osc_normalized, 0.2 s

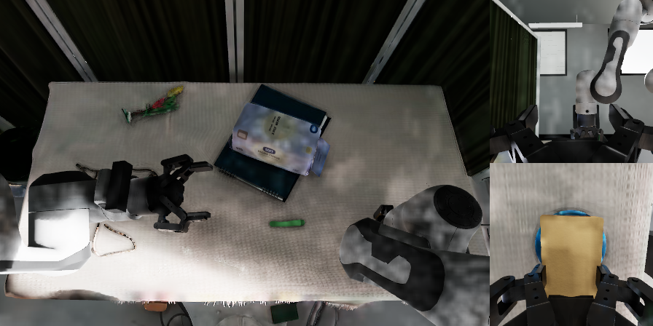R 351 -304 55, 0 -2 -100, -100 -5 0, 53. L 386 80 260, 6 -94 34, -100 -6 1, 85. Camera 202 7 857, 38 1 -93, 7 -100 1

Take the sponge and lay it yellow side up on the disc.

[-0.001, 0.003, 0.000, 0.000, 0.000, 0.000, 0.71, 0.009, 0.000, -0.001, 0.004, -0.009, -0.002, -1.00]
